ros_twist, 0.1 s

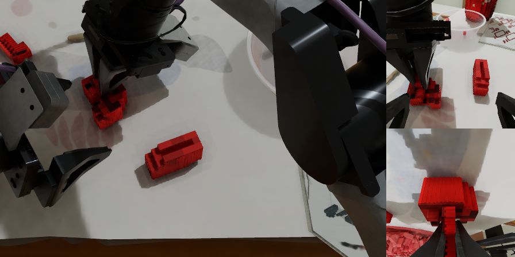R 352 64 55, -24 38 -89, -85 -53 0, 7. L 280 86 98, 46 -80 -37, -87 -50 0, 88. Camera -13 -7 699, 43 -5 -90, -2 -100 4

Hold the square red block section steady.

right_twist: {linear: {x: 0.001, y: -0.070, z: 0.023}, angular: {x: -0.07, y: 0.03, z: -0.06}}
right_gripper: {position: 0.000}
left_twist: {linear: {x: 0.109, y: -0.031, z: -0.025}, angular: {x: 0.01, y: 0.05, z: 0.00}}
left_gripper: {position: 0.089}
